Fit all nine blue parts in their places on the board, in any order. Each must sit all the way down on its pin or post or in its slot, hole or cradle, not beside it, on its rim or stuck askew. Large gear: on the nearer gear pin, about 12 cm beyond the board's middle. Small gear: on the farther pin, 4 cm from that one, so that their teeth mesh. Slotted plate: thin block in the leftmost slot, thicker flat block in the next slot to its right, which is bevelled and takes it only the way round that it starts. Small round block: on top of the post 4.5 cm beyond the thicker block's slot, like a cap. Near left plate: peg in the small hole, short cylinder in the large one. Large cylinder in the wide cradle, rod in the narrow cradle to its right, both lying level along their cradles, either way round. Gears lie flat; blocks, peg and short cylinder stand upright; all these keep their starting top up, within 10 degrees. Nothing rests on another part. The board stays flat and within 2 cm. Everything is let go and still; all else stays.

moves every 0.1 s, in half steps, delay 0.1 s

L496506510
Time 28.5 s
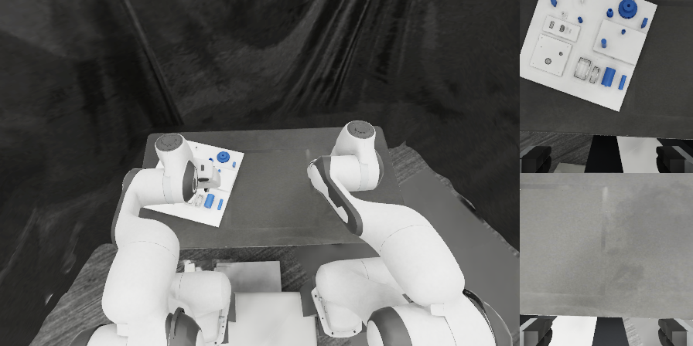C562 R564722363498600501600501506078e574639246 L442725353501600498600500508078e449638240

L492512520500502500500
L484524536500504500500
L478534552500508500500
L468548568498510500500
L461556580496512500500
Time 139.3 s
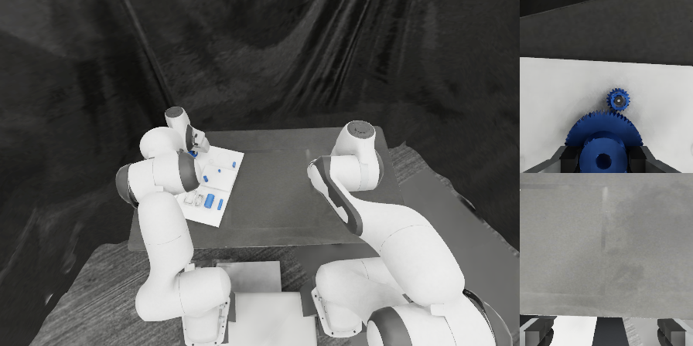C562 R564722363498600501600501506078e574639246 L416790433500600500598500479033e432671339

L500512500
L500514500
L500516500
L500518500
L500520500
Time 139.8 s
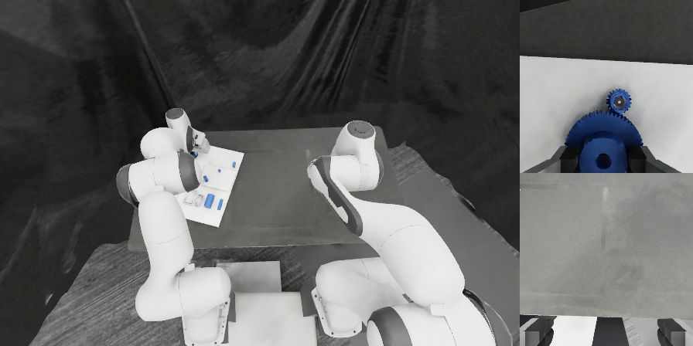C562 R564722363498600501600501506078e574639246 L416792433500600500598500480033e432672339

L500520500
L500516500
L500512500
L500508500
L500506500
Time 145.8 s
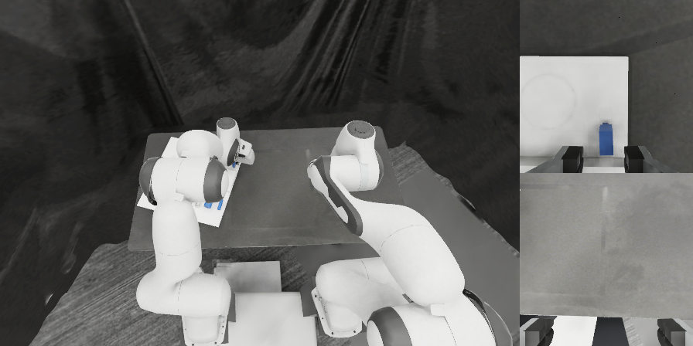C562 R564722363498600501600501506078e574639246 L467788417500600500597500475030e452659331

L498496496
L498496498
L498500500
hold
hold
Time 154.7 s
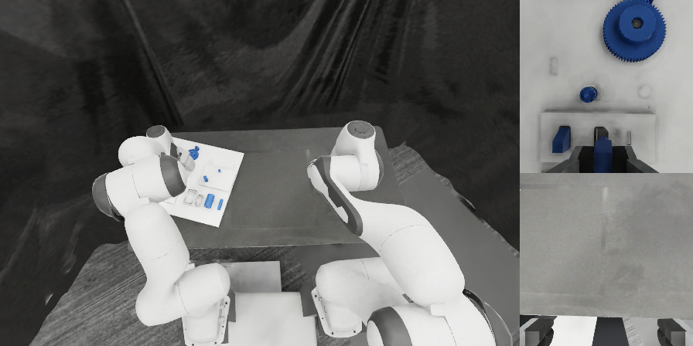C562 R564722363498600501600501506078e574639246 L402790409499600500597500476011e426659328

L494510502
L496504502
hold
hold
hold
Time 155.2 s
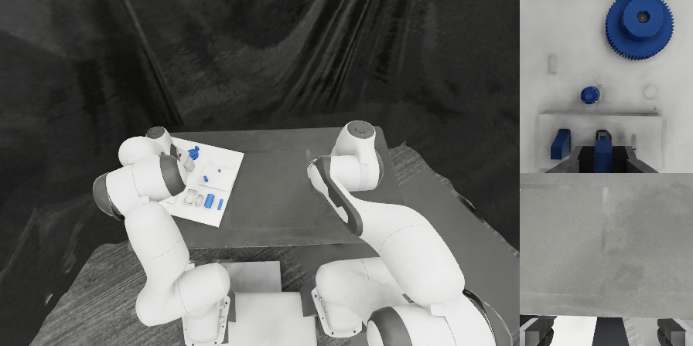C562 R564722363498600501600501506078e574639246 L401790409500600500597500475011e426660328

hold
hold
hold
hold
hold
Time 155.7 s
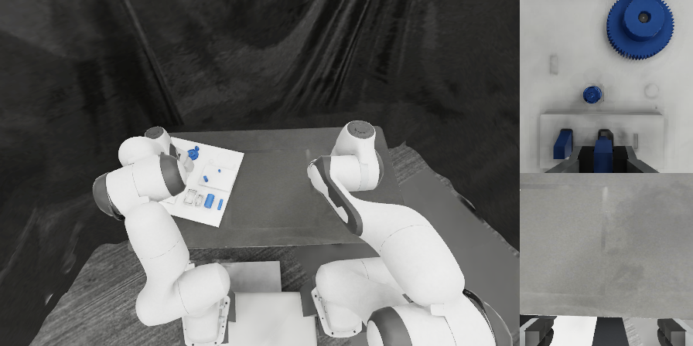C562 R564722363498600501600501506078e574639246 L401790409500600500597500475011e426660328

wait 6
L500502500
hold
hold
hold
L500502500
L500504500
hold
hold
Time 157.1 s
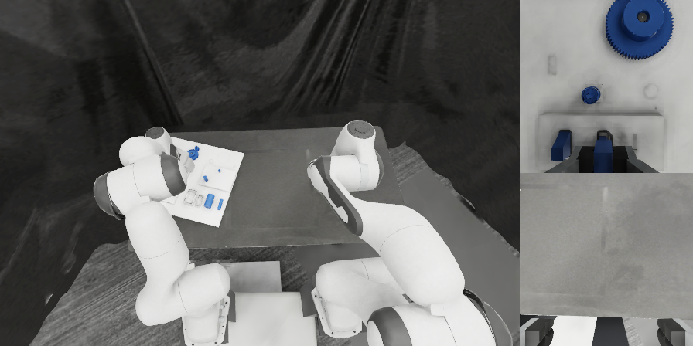C562 R564722363498600501600501506078e574639246 L401791409500600500597500475012e426660329

hold
hold
L500502500
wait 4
L500502500
hold
hold
L500502500
hold
L500502500
hold
L500502500
hold
L500502502
hold
L500502502
L500504500
L500506500
L500506500
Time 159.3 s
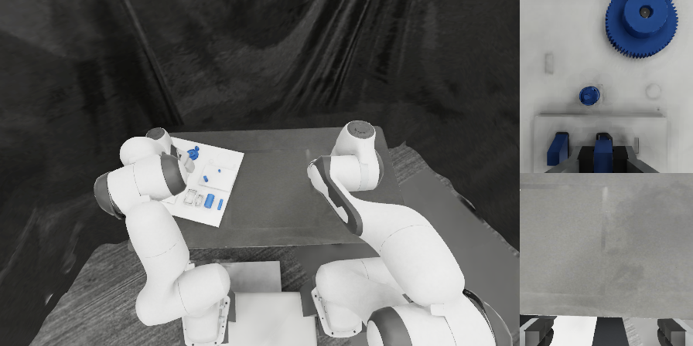C562 R564722363498600501600501506078e574639246 L401792409500600500597500475012e426661329

L500508500
L500508500
L500512500
L500514500
L500512500
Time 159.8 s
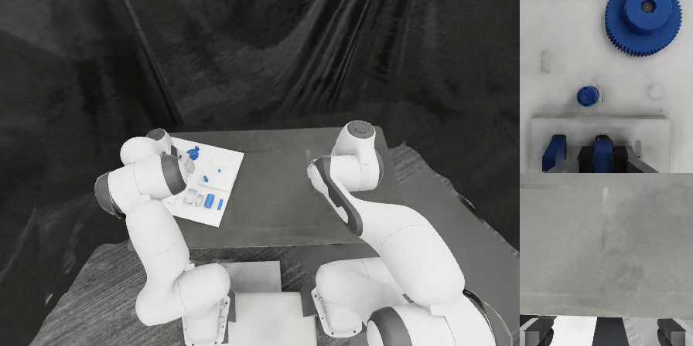C562 R564722363498600501600501506078e574639246 L401794409500600500597500475012e426662330

L500512500
L500508500
L500506500
L500506500
L500506500
L498506500
L500506500
L500506500
L500506500
L500500500
L500496500
L500496500500502502514
L500496500500502502511
L500496500500502502511
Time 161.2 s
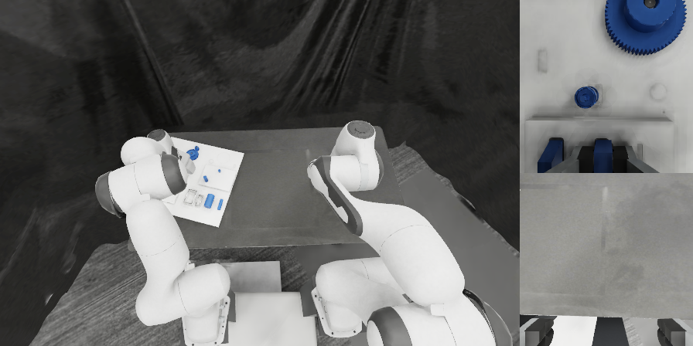C562 R564722363498600501600501506078e574639246 L401795409500600500597500475023e425662331

L498496500
L498494500
L498492500
L500492500
L500494498
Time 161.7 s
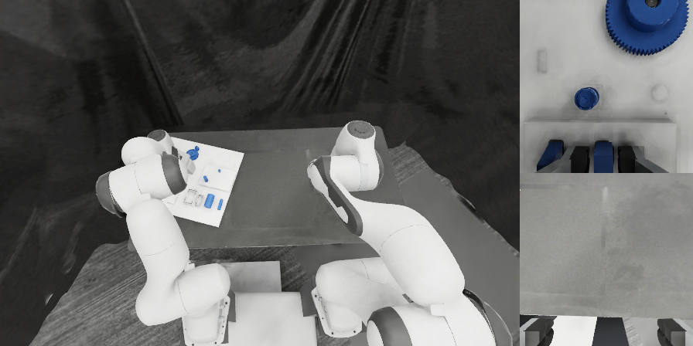C562 R564722363498600501600501506078e574639246 L401795410500600500597500474021e426662331

L502488492
L502482486
L502470486
L504458486
L518450484
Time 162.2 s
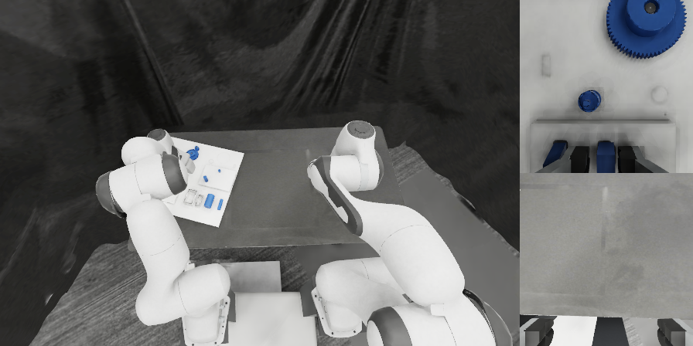C562 R564722363498600501600501506078e574639246 L401793411499600501597501474021e426661330

L530446480
L560456476
L582466477494498498500
L600478475494498498511
L606486475494498498511
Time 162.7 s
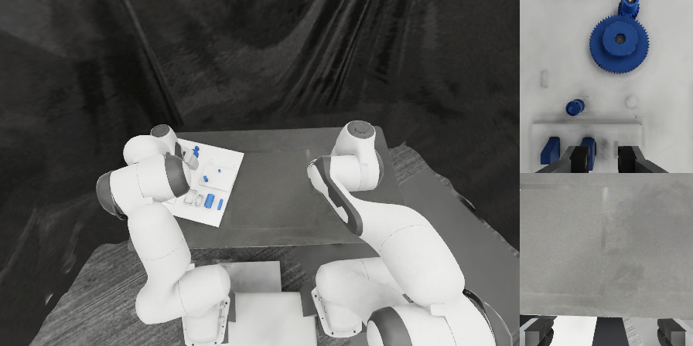C562 R564722363498600501600501506078e574639246 L410787411499600502597502474026e431657328

L590490475496500498505
L588490475
L586488477
L586488477
L592488479
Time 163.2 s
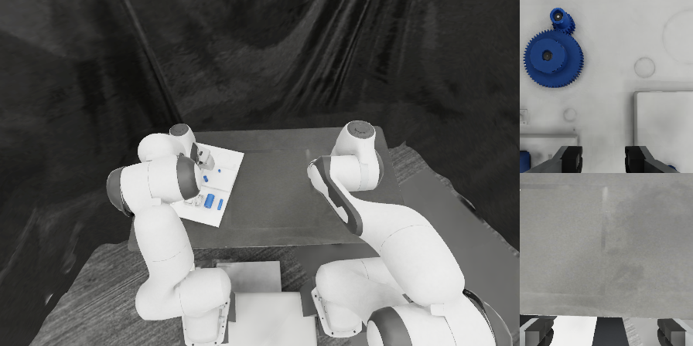C562 R564722363498600501600501506078e574639246 L427787410499600500596501473031e437655327

L590490481
L584490481
L556492482
L544492482
L536492482
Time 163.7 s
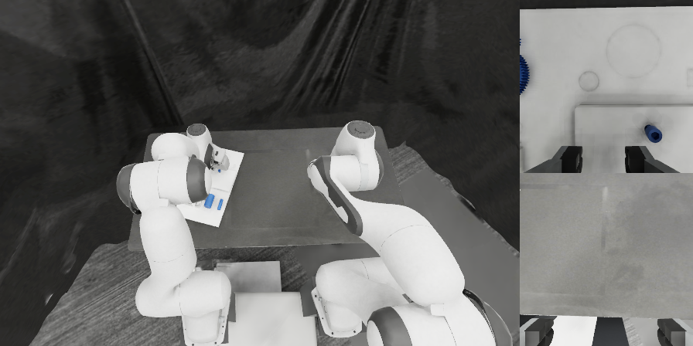C562 R564722363498600501600501506078e574639246 L442787410499600500596501473031e443655327

L536494482
L536494482
L534494482
L528494482
L524496484
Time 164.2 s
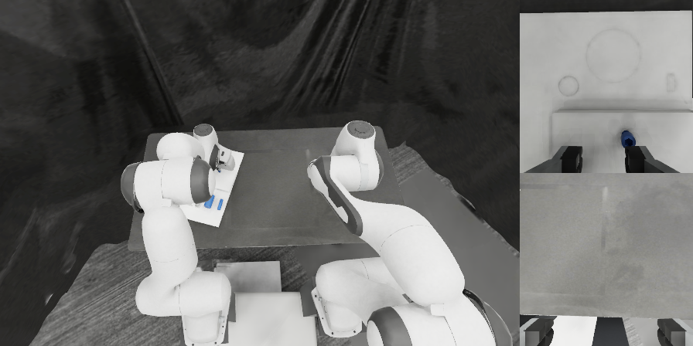C562 R564722363498600501600501506078e574639246 L447787410499600500596501474031e445655327

L522496484
L522498484
L520500484
L516498484
L510498486
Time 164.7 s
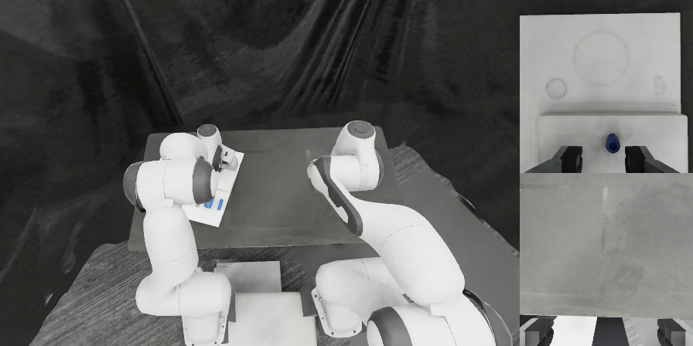C562 R564722363498600501600501506078e574639246 L450787409499600500596501474031e446655327

L506498486
L504498486
L504498486
L504496488
L502494490
L500494494
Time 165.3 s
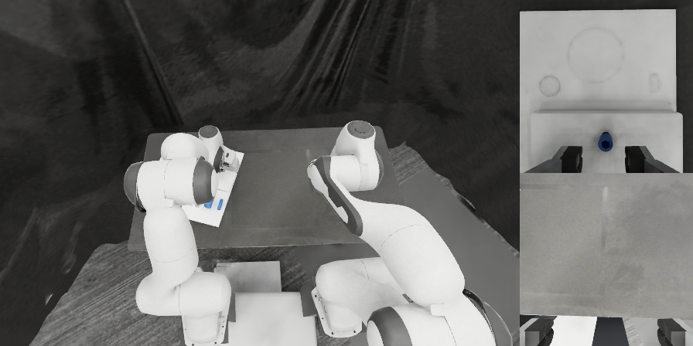C562 R564722363498600501600501506078e574639246 L451787408499600500597501474031e446654327

L498494496
L498498498
hold
hold
hold
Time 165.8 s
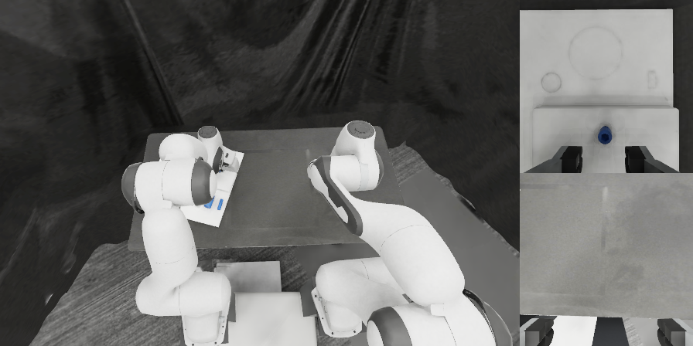C562 R564722363498600501600501506078e574639246 L451787407500600500597500474031e446654326

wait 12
L500512504498500498500
L500520508
L500518508
L500520510
L500520512
L500520512
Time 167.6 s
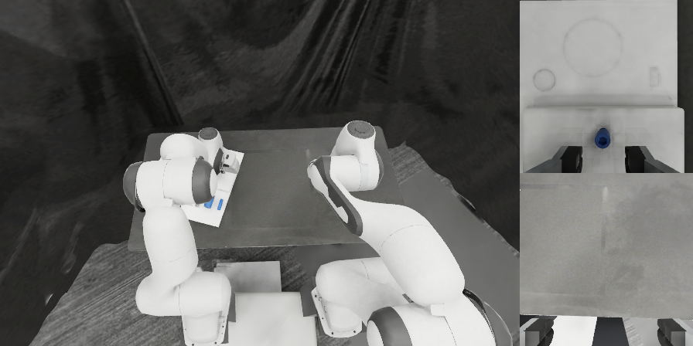C562 R564722363498600501600501506078e574639246 L451790407500600499597500474031e446655328

L500518512
L500518512
L500514512
L500512512
L498508510
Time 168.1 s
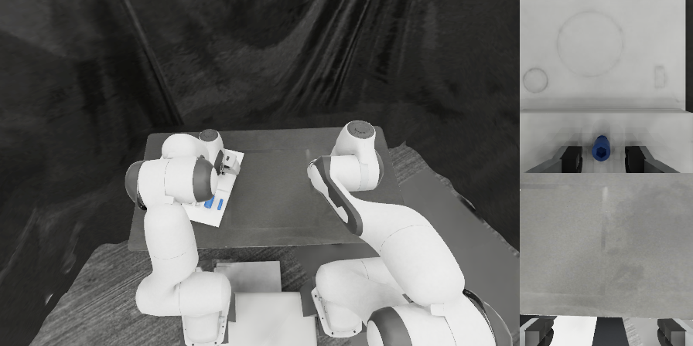C562 R564722363498600501600501506078e574639246 L451793407500600499597500474031e446657329

L498506510
L498504510
L498502510
L498500510
L498500510
L498500508
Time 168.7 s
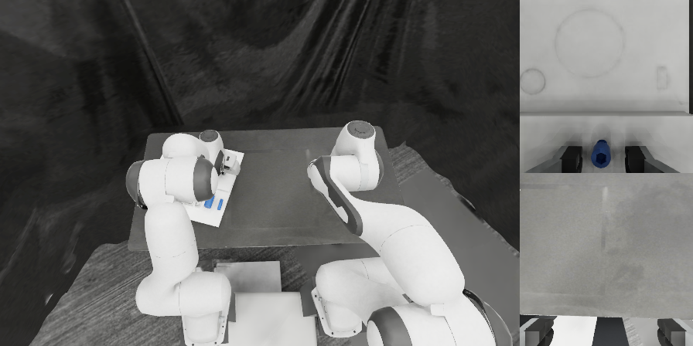C562 R564722363498600501600501506078e574639246 L451793408500600500597500474031e446658330

L498502504
hold
hold
hold
hold
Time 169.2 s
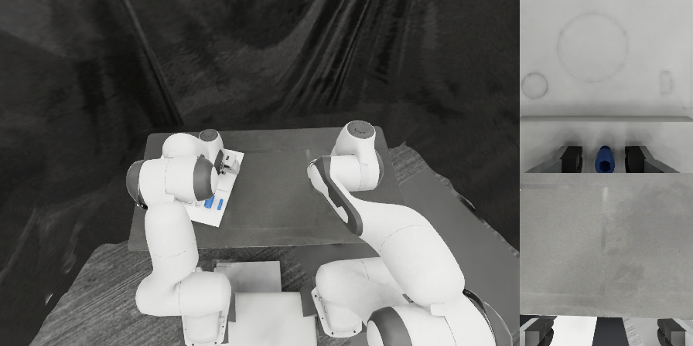C562 R564722363498600501600501506078e574639246 L451794409500600500597500474031e446658330

hold
L502498500500500500469
L502498500500500500469
L502498498500500500486
L500498498500500500489
L500498498500500500489
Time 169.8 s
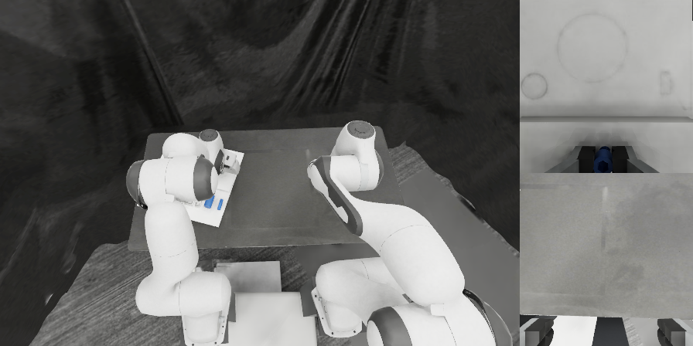C562 R564722363498600501600501506078e574639246 L451793409500600500597500474012e446657330

L500498498500500500489
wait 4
L500490494
L500482488
L500474488
L500468488
L500460488
L500456488
L498444488
L494434484
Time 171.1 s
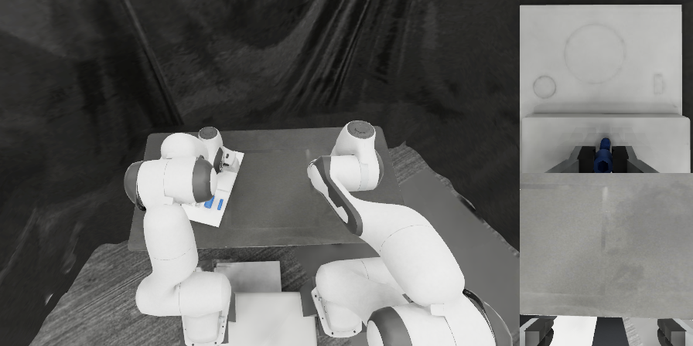C562 R564722363498600501600501506078e574639246 L451788409500600500597500474012e445655327

L474428474
L452426466
L428444456
L414464447
L412482445
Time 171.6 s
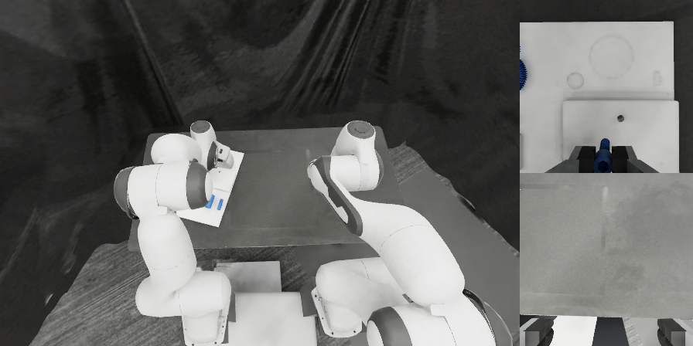C562 R564722363498600501600501506078e574639246 L440778406500600500597500474012e443649320

L412494445
L412498447
L412498451
L438496464
L438494464
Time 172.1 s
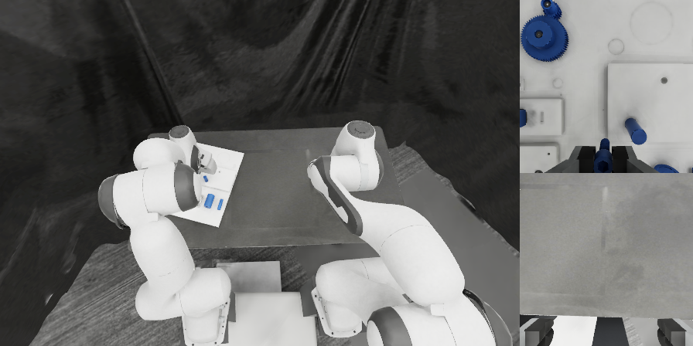C562 R564722363498600501600501506078e574639246 L424778398501600498597499474012e437647316

L436496464
L424496460
L438496466
L436504466
L436510466
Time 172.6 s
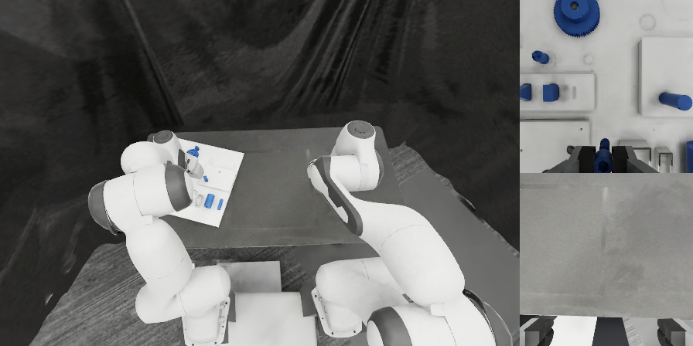C562 R564722363498600501600501506078e574639246 L413778394501600498597499474012e434646314

L436514466
L450514474
L464526480
L478534488
L484542492
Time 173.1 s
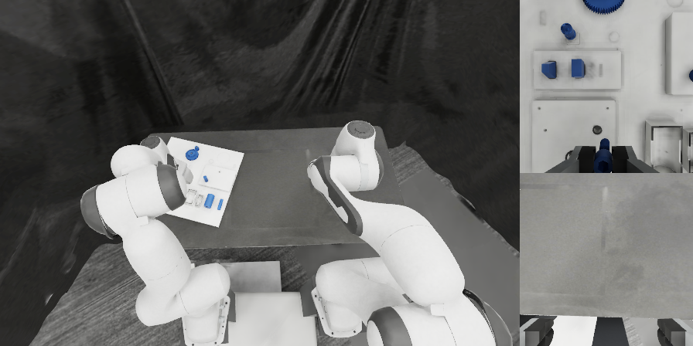C562 R564722363498600501600501506078e574639246 L404780389501600498597499474012e431646314

L486544494
L484540494
L486528496
L488524500
L490522502
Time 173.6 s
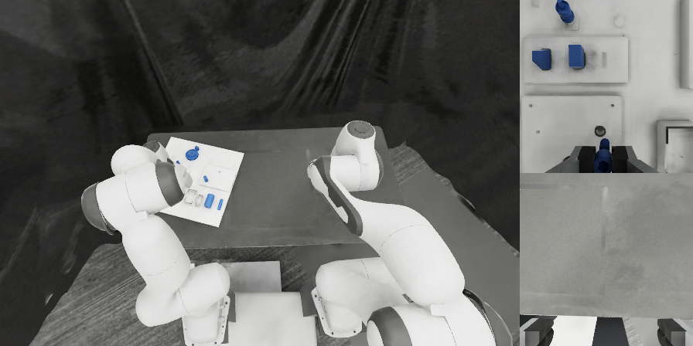C562 R564722363498600501600501506078e574639246 L402786388501600498597499474011e429649317

L492524504
L492528504
L492526504
L492520504
L492514506
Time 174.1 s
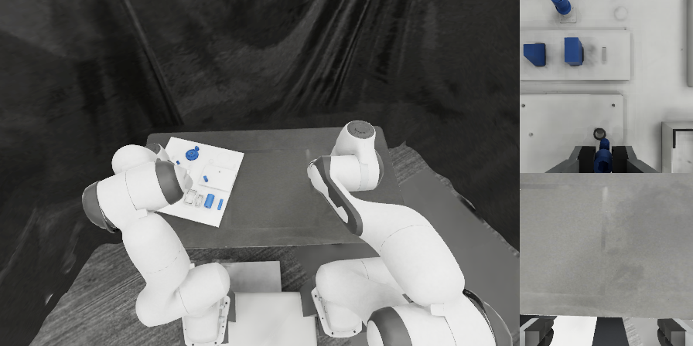C562 R564722363498600501600501506078e574639246 L402789387501600498597499474011e428650318

L490510506
L490508508
L490508508
L492508506
L496506504
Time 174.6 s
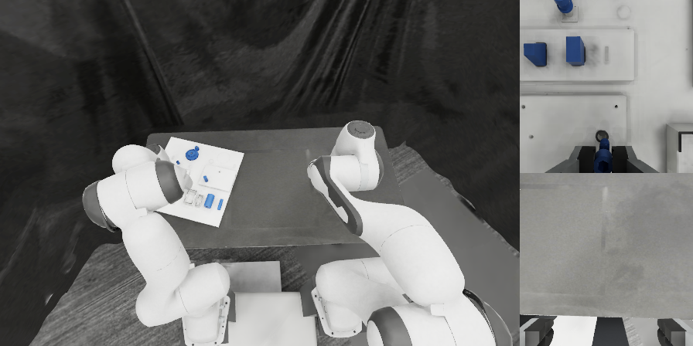C562 R564722363498600501600501506078e574639246 L401790388500600499597499474011e428651319

L498504502
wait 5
L502500498
hold
hold
hold
L502502498
hold
hold
hold
L502504498
L502504498
L502504498
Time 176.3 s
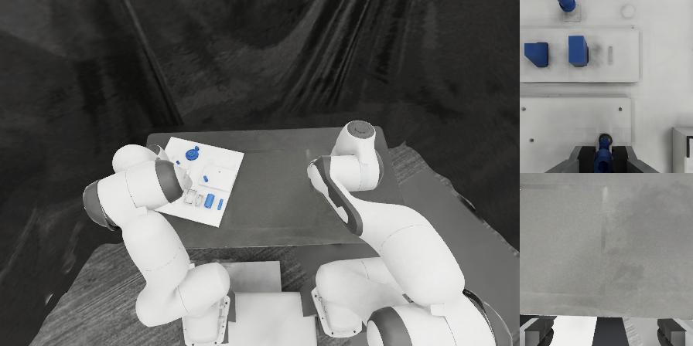C562 R564722363498600501600501506078e574639246 L401790388500600500597499474012e427652320

hold
hold
L500502500
hold
hold
hold
L500502500
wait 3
L500502500
hold
hold
L500502500
hold
hold
L500502500
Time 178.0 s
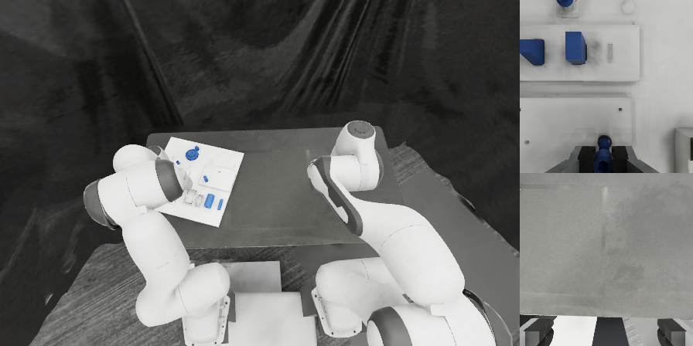C562 R564722363498600501600501506078e574639246 L401792388500600500597500474012e427652321

L500504500
L500506500
L500506500
L500508500
L500508502
L500512502
L500514502
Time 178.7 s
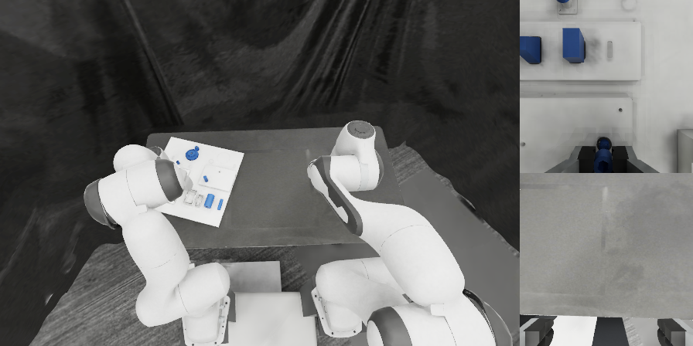C562 R564722363498600501600501506078e574639246 L401793388500600500597500474012e427653321

L500514502
L500512502
L500510502
L500508502
L500506502
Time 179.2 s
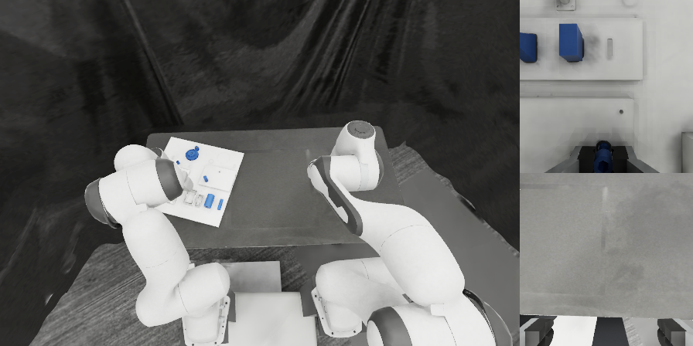C562 R564722363498600501600501506078e574639246 L401794388500600501597500474012e426654322

L500506502
L500504502
L500504502
L500504502
L500504502
L500504502
L500500502
L500496502
L500496502498500500520
L500496502498500500520
L500496502498500500519
L498494502
L498492502
